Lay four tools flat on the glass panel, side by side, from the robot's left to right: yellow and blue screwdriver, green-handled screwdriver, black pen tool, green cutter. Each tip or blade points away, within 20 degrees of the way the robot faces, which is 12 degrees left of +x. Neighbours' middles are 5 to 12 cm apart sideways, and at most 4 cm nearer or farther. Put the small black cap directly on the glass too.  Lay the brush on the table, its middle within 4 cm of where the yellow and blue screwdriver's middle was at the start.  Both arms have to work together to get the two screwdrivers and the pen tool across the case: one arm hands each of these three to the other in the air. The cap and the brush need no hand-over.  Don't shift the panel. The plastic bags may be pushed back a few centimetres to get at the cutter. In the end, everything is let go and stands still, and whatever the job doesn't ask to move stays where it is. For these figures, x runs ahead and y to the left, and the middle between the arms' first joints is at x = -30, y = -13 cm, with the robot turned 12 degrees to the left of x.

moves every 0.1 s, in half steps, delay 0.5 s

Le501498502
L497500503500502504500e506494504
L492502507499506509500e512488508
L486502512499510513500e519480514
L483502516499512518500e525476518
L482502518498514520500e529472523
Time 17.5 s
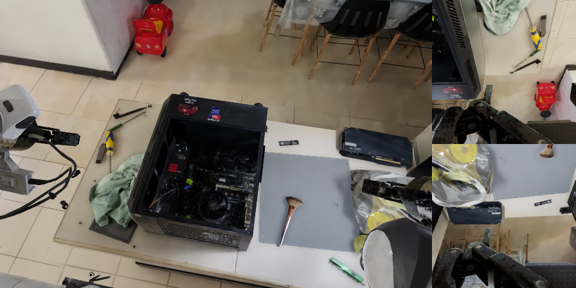C558 R589641311510587548402500520087e542601168 L406644344510588547402502518088e390602194

L480504521495516524500e533466528
L476506525493520526500e536464535
L475508528492524529500e537462539
L476512531492528529500e539462542
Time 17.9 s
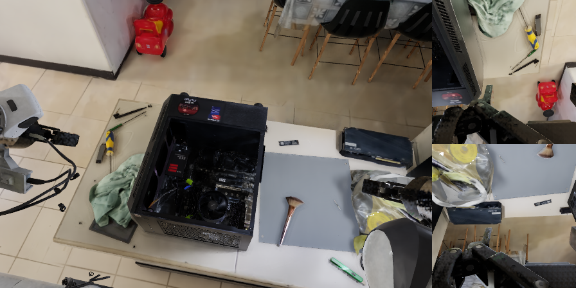C558 R589641311510587548402500520087e542601168 L404644345507589546403495524088e392599196

L475514534489530531500e540462551
L476518536487532531500e540460557
L476520538484536530500e538462562
L475524540482538529500e536464567
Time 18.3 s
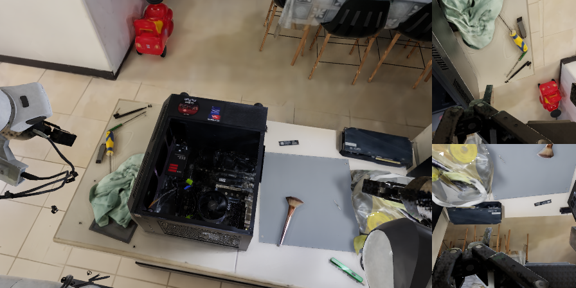C558 R589641311510587548402500520087e542601168 L400646350497591542410479538088e398593202

L475530540479540528500e532466573
L479534543478544526500e528468579
L481540544477546524500e522472580
L479544545475548523500e517476584
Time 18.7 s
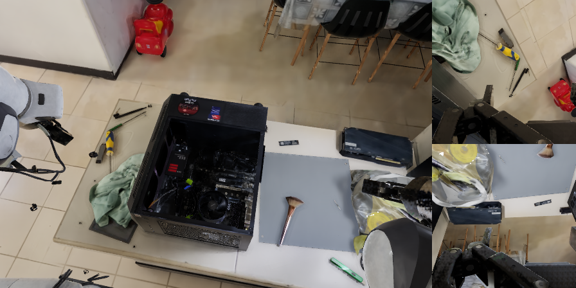C558 R589641311510587548402500520087e542601168 L396649356486592536428465560088e405585213

L484550545473548519500e510480589
L486552545474550515500e504484589
L487556542473552513500e499488587
L491560541473552509500e492494587
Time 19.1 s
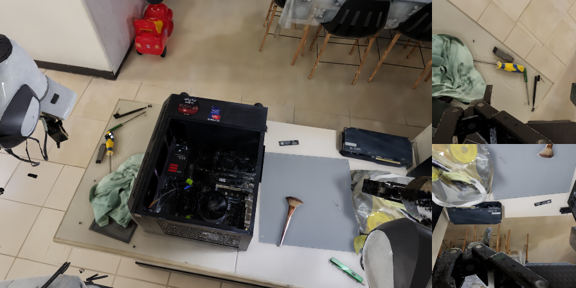C558 R589641311510587548402500520087e542601168 L391656364477593527459465584088e411578228

L493564542474552506500e486498588
L494564539476552503500e480502584
L497564536477550501500e476506579
L501562534480550498500e470510575
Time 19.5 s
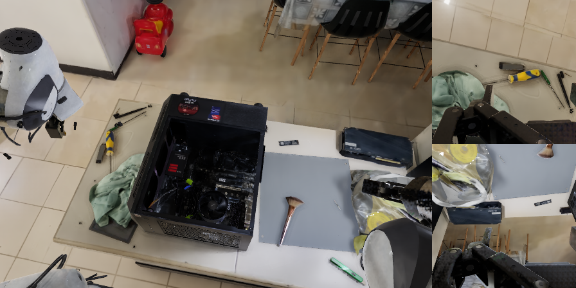C558 R589641311510587548402500520087e542601168 L388668373473595518498481598088e412574246

L501562534481550495500e466512570
L506560530483548494500e464516566
L509556529484544492500e464518560
L507552527487542490500e459518553
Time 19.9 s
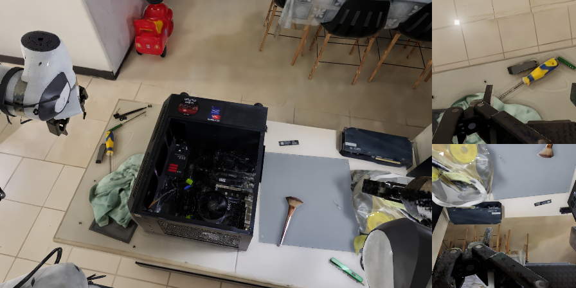C558 R589641311510587548402500520087e542601168 L387682380475596510537500593088e409574263

L506548526491540489500e456520546
L510544524493538488500e458520541
L513538521494536490500e465520536
L508530520496532491500e465520531
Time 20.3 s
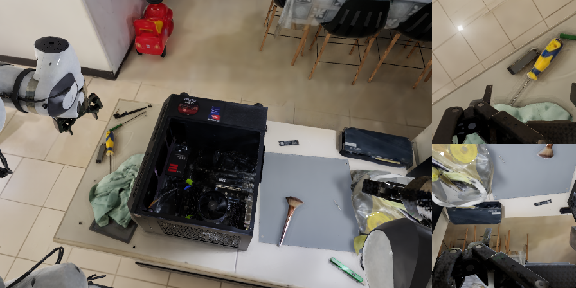C558 R589641311510587548402500520087e542601168 L389695386481598504568510572088e402577277

L508528519496528491500e467518526
L509524516498522490500e470518521
L508518514499518492500e474514517
L505512511500516494500e480510510
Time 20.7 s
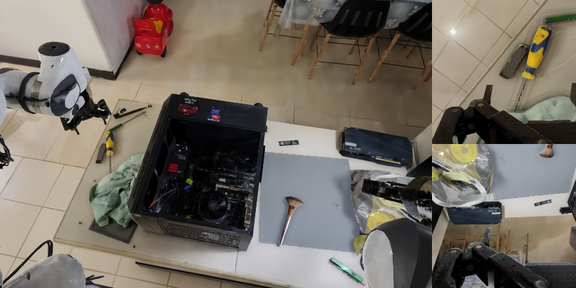C558 R589641311510587548402500520087e542601168 L390705391490600501587508548088e394581287

L503508507500512496500e486508508
L502504506501506497500e491506504
Le496502502
hold
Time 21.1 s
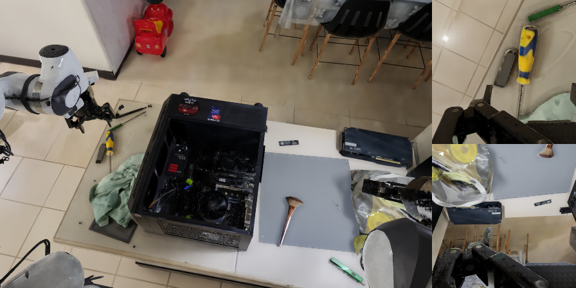C558 R589641311510587548402500520087e542601168 L392711394497600500595503531088e388584292

hold
hold
hold
L500510504
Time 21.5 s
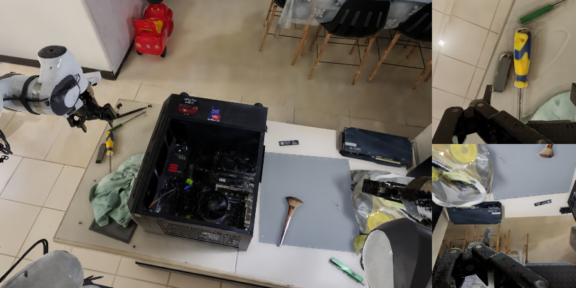C558 R589641311510587548402500520087e542601168 L393712395500600500597500524088e385586294

L499518509
L498536520500502500485
L494546528500502500485
L494552533500502500477e457544543
L493550531500502500488e458546541
L492546529500500500480
L495544524498500501489
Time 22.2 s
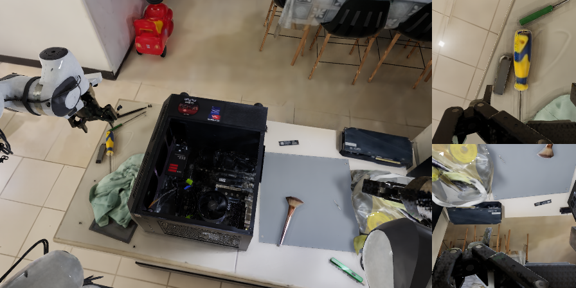C558 R589641311510587548402500520087e542601168 L393715396500600500597500523086e384588296

L500528515499500503490
L500524511
L496522506e482520509
L496528506e477524512
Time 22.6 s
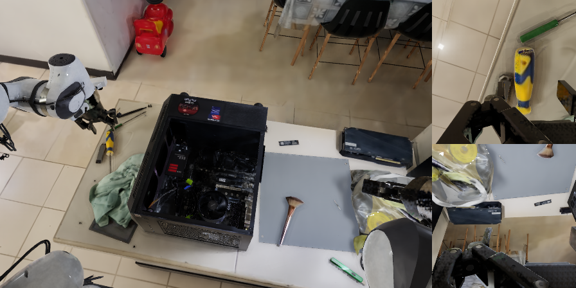C558 R589641311510587548402500520087e542601168 L392725402501600500598499522062e377595303

L498524505
L497510503
L500506504
L499512503
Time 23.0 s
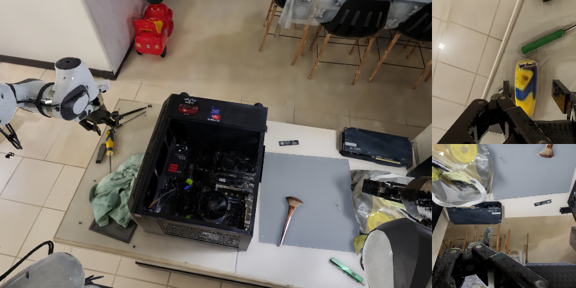C558 R589641311510587548402500520087e542601168 L391731405500600499598500522052e375600308

L498518501
L499516503
L499510503e488510503
L499504503e487510501
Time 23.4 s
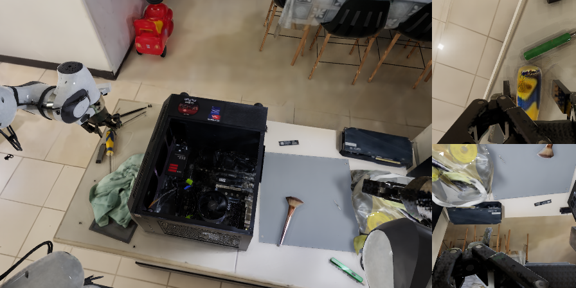C558 R589641311510587548402500520087e542601168 L391735405500600500598500522052e372604310

L498502501500500500460
L496500502500500500460
L500500500500502500460
L500500500500500500462
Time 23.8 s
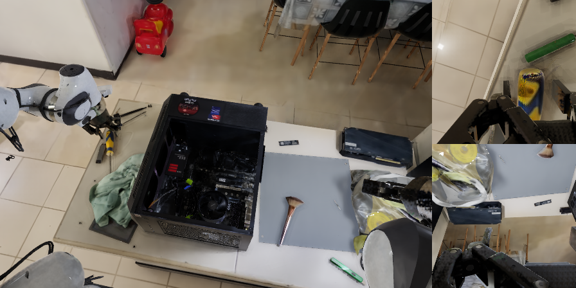C558 R589641311510587548402500520087e542601168 L391738405500600500598500522052e372605311

L500500500500500500469
L500500500500500500469
L500500500500500500469
hold
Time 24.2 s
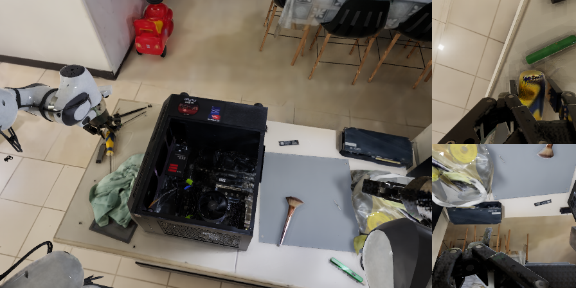C558 R589641311510587548402500520087e542601168 L391739405500600500598500521034e370606311

R493502505499500503500 L499492507
R487504510 L496484512
R472508522497498508500 L495462526
R463508532496496512500 L496446532
R464508534496496512500 L504432520498492496490
R471506529496498512500 L514428503498486494490
R476506521497498510500 L517438493498486494490
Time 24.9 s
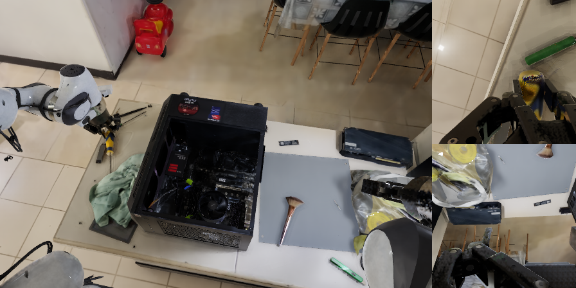C558 R588642311510587548402499520087e542601168 L391738406500600500598500521030e371606310

R474506521497498510494 L524440490497482493490e504476477
R473506524497498510494 L532442489496476491490e505476476
R474506526497498508495 L531442487496476491490
R474506526497498508500 L531440485496476491490
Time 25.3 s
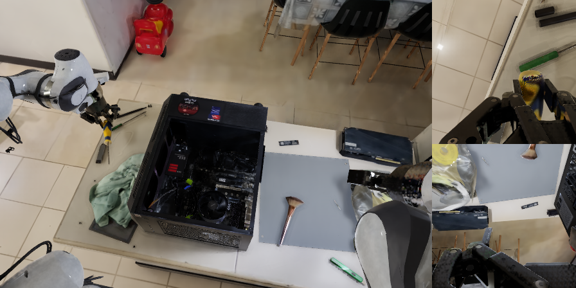C558 R581644317502589546402493518087e547596172 L391727411501600500597499525030e371604309

R471508525497498510500 L536438483496474491490
R472508522497498510500 L531440485494476491490
R473506524497498510500 L533440485494478491490
R473506524497496510500 L536440488494476491490
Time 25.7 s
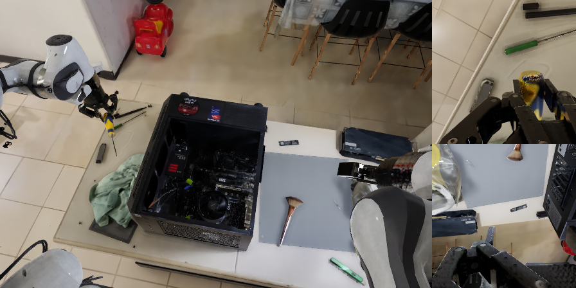C558 R576645321495590544402487517081e550592176 L396715410507600499592494540030e373599304

R473506524497496510500 L531442487494476491490
R474508526497498510495 L538444482494476491490
R472506527497498510495 L544448482494476490490
R473506524497498510500 L543452483493478492490
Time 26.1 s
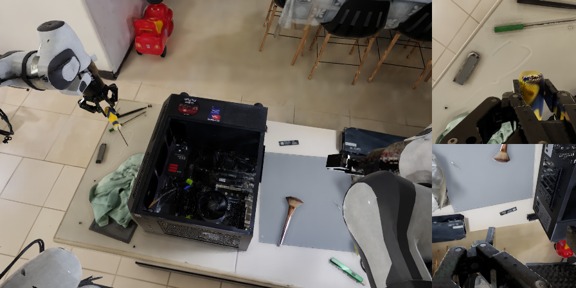C558 R570647326489590542403481516081e553588181 L403702408513599497582491556030e376593299

R470508527497498510500 L546456481490472491490
R465508531498496512500 L551460482489466489490
R459510536497496514500 L551468482488466487490
R461510537495496515500 L546476481489466489490
